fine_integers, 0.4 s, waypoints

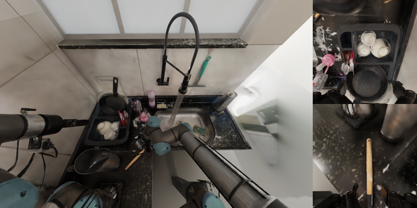R 289 71 118, -30 29 -91, 71 71 0, 47. L 369 371 424, 46 1 -89, -1 100 0, 88. Camera 176 -30 853, 58 0 -82, -1 -100 0
28858,7083,11835,-10430,-25280,-2285,4707,36875,37109,42435,-184,26581,25,8759

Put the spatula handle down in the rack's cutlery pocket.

26961,9577,1689,-10562,-25084,-2308,4673,36876,37113,42436,-184,26581,27,8760
